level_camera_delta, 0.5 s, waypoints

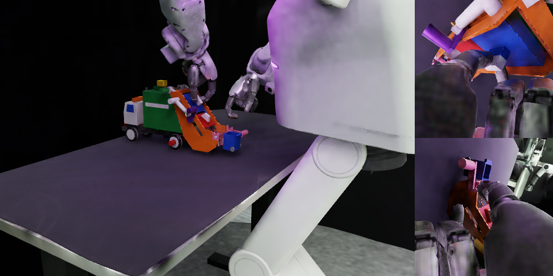R 108 237 1179, -1 57 -82, 69 -59 -42, 31, tips -40 -74 200, -36 -112 198, -18 -75 99, 1 -78 91, 19 -87 80. L -27 188 1120, -30 94 18, 53 1 85, 10, tips -39 86 193, -38 104 193, -17 75 101, 3 76 93, 21 82 84. Camera 338, 0 26 97, 100 0 0

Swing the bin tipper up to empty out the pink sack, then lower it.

R504546436498501498503t500499500i500500500 L500500500500500500490t500500500i500500500
